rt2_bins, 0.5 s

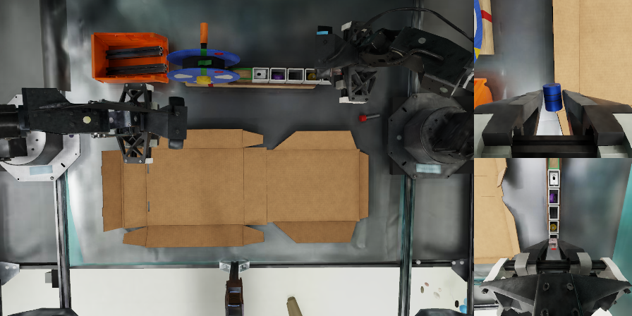R 136 -214 112, 2 26 -97, 100 -2 1, 19. L 21 169 116, 0 -21 -98, -100 2 0, 19. Camera -22 5 864, -3 -1 -100, 0 -100 1

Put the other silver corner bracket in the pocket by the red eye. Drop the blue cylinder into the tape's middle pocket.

0 128 127 120 128 128 128 255 128 128 128 128 129 129 255
